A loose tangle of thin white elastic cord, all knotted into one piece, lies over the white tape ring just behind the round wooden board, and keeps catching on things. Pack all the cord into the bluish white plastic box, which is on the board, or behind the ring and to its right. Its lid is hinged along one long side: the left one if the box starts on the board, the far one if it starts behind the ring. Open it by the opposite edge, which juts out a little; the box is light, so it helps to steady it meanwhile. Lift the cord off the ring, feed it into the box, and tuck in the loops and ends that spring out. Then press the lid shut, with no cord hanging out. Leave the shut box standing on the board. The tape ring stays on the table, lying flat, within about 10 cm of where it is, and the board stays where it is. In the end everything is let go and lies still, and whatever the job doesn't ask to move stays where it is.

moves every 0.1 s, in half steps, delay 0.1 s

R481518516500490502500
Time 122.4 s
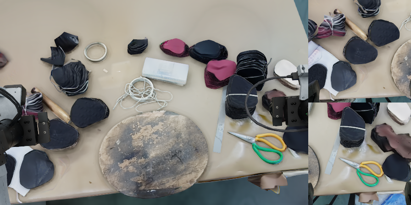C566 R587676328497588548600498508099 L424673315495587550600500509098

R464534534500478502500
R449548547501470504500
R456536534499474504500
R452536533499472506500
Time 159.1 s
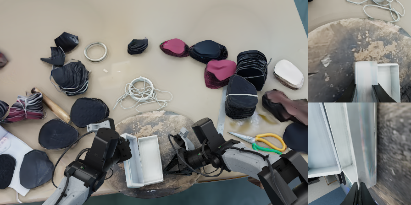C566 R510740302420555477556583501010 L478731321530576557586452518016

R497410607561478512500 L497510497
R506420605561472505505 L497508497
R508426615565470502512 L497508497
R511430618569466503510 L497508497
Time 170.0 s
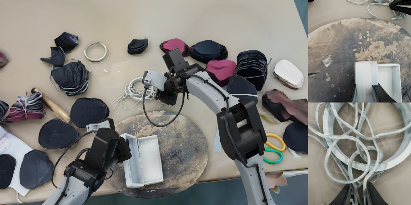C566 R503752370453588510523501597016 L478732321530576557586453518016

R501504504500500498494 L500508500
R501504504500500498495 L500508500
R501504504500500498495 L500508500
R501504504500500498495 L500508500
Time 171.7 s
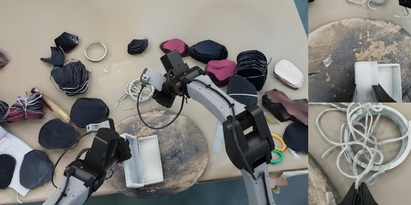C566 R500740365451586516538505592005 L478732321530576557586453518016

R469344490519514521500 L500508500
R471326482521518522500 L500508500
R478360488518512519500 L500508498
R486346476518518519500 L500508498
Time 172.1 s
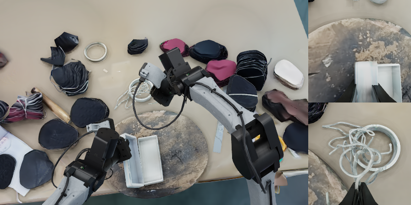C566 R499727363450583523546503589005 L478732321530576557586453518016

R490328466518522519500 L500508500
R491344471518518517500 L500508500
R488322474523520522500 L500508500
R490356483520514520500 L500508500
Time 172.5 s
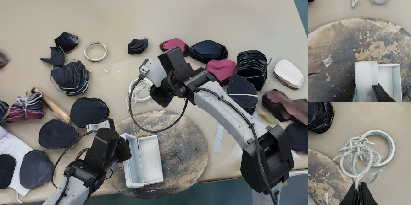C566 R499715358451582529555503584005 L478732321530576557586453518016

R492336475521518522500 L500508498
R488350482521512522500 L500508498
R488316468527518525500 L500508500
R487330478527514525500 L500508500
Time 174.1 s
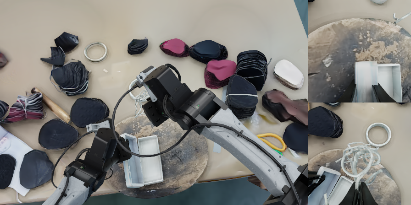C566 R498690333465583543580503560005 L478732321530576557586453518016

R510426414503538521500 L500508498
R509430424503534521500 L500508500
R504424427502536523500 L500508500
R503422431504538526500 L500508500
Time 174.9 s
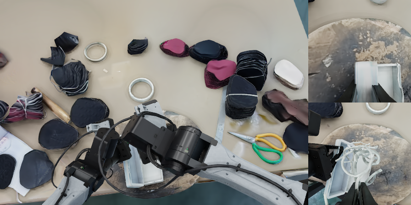C566 R499690312479587545593504536005 L478732321530576557586453518016

R499426465508518527500 L500508500
R498424468508516527500 L500508498
R498424477508514527500 L500508498
R495430480508512527500 L500508500
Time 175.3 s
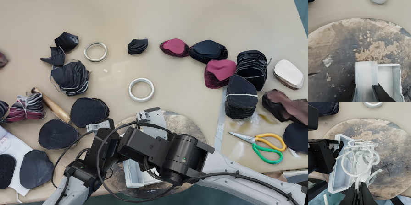C566 R499689307482587545595505530005 L478732321530576557586453518016

R495434480508510525500 L500508500
R495438480507508522500 L500508498
R495438480507508522500 L502508499
R493440486507506522500 L502508499
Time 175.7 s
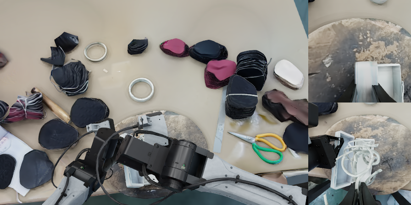C566 R500688304483588545597505526005 L478732321530576557586453518016

R492442492507504522500 L500508500
R493442496507504522500 L500508500
R492444498509502521500 L500508500
R492444498509500521500 L500508498
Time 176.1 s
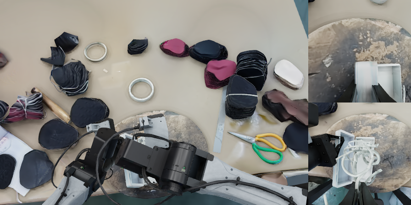C566 R500688303483587546597506523005 L478732321530576557586453518016

R492444498507500520500 L500508498
R495450497508500518500 L500508498
R499460498506500516500 L500508500
R500472498503500511500 L500508498
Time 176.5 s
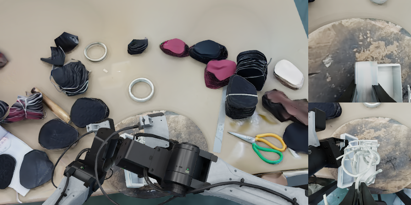C566 R499684303478585548596511524005 L478732321530576557586453518016

R502482500502500507500 L502508499
R500494500 L502508499
L500508500
L500508500
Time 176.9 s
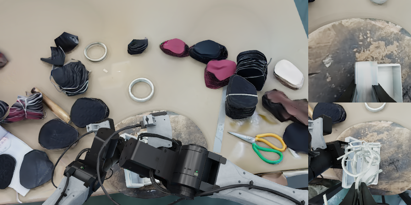C566 R499681303476584549596514524005 L478732321530576557586453518016

L500508500
L502508499
L502508499
L500508500
R500504500 L500508500
R500504500 L500508500
R497532487496498499500 L502508499
R494560476494496500500 L502508499
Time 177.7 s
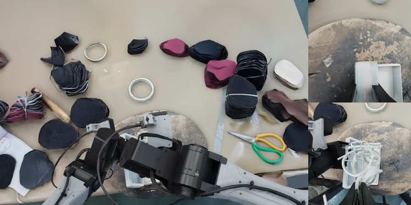C566 R498681303474583549596516524005 L478732321530576557586453518016

R499566471490496498500 L500508498
R500574475488496497500 L500508500
R499578479487498503500 L500508500
R507588489485498500500 L500508500
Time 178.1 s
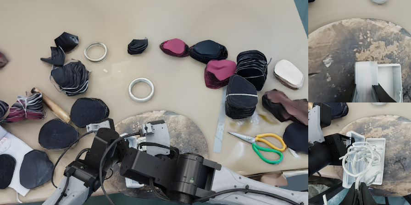C566 R497692300472583548595518525005 L478732321530576557587453518016

R515594498484500498500 L502508499
R514568502486500497500 L502508499
R516566502486498498500 L502508499
R510568501487496503500 L500508500
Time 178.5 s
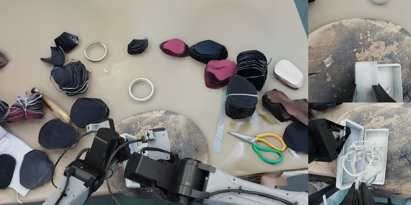C566 R497703300471585544595520524005 L478732321530576557587453518016

R513582499483494502500 L500508500
R513586499481492501500 L500508500
R512588501479490501500 L502508499
R512590501478488498500 L502508499
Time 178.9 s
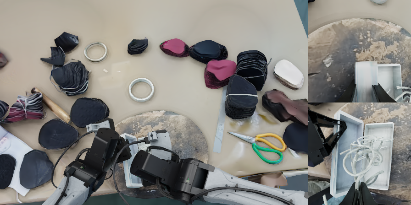C566 R498715301467586539594526523005 L478732321530576557587453518016

R510586501476486496500 L500508498
R508584500475484494500 L500508500
R506586501473484491500 L500508500
R508592500474482489500 L502508499
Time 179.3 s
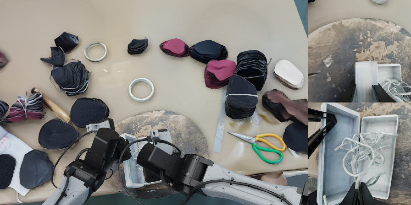C566 R498724304464588531592529525005 L478732321530576557587453518016

R507588504474478489500 L502508499
R507584504476472490500 L502508499
R496568515479468495500 L500508500
R484554521480464497500 L500508500
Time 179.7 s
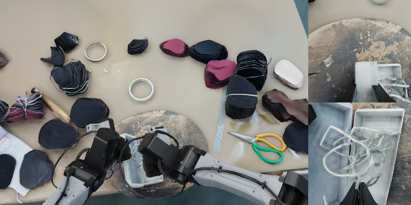C566 R498734307464591521591529530005 L478732321530576557587453518016

R487550517481472495500 L500508500
R488544515483480496500 L502508499
R493546513483488494500 L502508499
R496550515481492493500 L502508499
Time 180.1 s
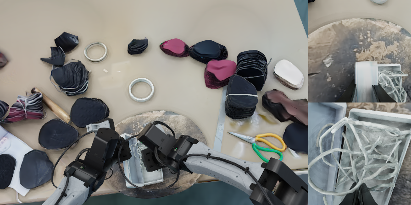C566 R498741310466593513589527537005 L478732321530576557587453518016

R498538510483494494500 L500508500
R499524504486496497500 L500508500
R498512501490496499514 L502508500
R498510501492498500514 L502508499
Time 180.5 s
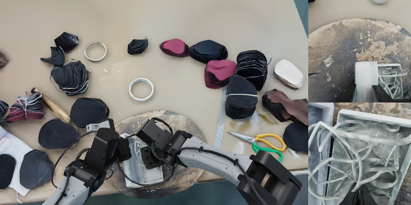C566 R497744312469594509589526537010 L478732321530576557587453518016

R498512501492498500508 L502508499
R500512500492498500500 L502508499
R500512500492498500500 L500508500
R500508498 L500508500
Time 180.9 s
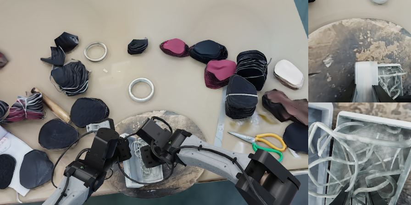C566 R497745312469595507589527536018 L478732321529576557587453518016

R498468500 L502508500
R498432500501498502500 L502508499
R491410496507500506500 L502508499
R488398489513500507500 L502508499
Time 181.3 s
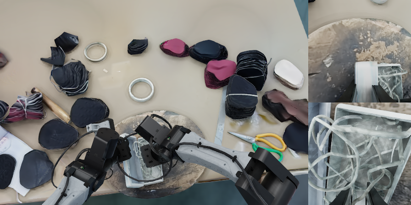C566 R499741311472596503590525536018 L478732321529576557587453518016

R505416479522510504517 L502508499
R518444471530518497517 L500508500
R525474475524520494508 L500508500
R538484481525526490515 L500508500
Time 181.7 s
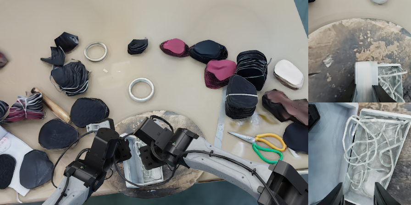C566 R498730307470594512590524536034 L478732321529576557587453518016

R541478484530532489515 L502508499
R538460479537534491521 L502508499
R538450481541538494514 L502508499
R534466494532532496507 L502508499
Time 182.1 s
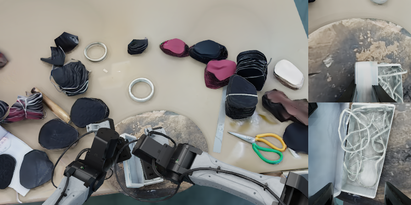C566 R501725302476593528595516529061 L478732321529576557587453518016

R530484506521524497500 L502508499
R527498509514516495500 L500508500
R524500502511510497500 L500508500
R521502499509508496500 L502508499
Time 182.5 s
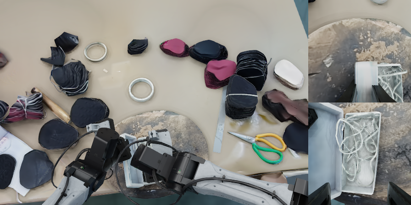C566 R502723303479591535597514522062 L478732321529576557587453518016

R519502497507506498500 L502508499
R513496499506504500500 L502508500
R508496500 L500508500
L502508499
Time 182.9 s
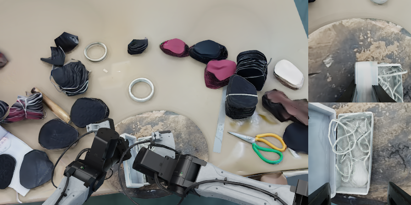C566 R505723303481590539597512520062 L478732321529576557587453518016

L502508499
L502508499
L500508500
L500508500
R523488508500500500505 L510500502496500509490
R549476517499502498505 L521494505495500519490
